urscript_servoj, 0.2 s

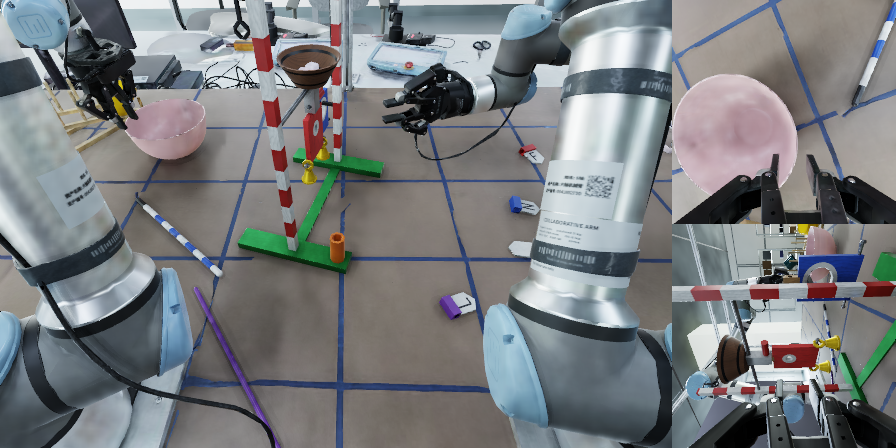R joints 80 -51 82 -33 -29 -89, 532 -96 199, -32 95 0, -1 0 -100, 31. L joints -63 -105 -102 -57 83 139, 594 488 146, 13 -6 -99, -92 38 -14, 32. Camera -133 -7 579, 68 2 -73, 2 -100 -2
servoj([1.3922, -0.8954, 1.4373, -0.5723, -0.5066, -1.5532]) # right
rq_move(164) # right
servoj([-1.1044, -1.8338, -1.7857, -0.9921, 1.4544, 2.4311]) # left
rq_move(161) # left

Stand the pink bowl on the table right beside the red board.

rq_move(162) # right
servoj([-1.1067, -1.8469, -1.7973, -0.9649, 1.4557, 2.4286]) # left
